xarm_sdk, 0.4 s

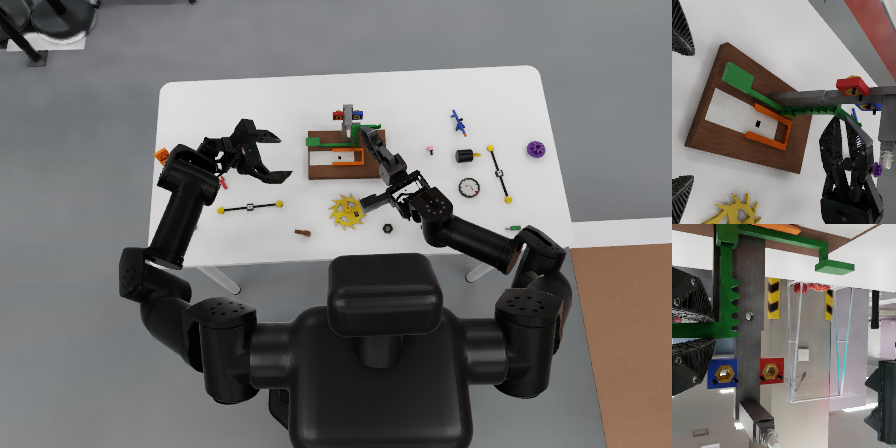R 597 -23 127, 86 51 -2, 1 3 100, 14. L 536 179 97, 26 -76 -59, -94 -33 2, 95. Camera -24 57 1250, 30 0 -95, -2 -100 -1
right.set_servo_cartesian([596.9, -23.0, 126.9, 91.4, 1.2, 120.4])
right.set_gripper_position(129)
left.set_servo_cartesian([536.0, 178.8, 96.5, 178.5, -53.7, -69.5])
left.set_gripper_position(850)

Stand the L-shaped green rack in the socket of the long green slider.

right.set_servo_cartesian([595.6, -22.1, 126.9, 91.4, 1.1, 120.5])
right.set_gripper_position(0)
left.set_servo_cartesian([536.1, 178.9, 96.6, 178.4, -53.7, -69.4])
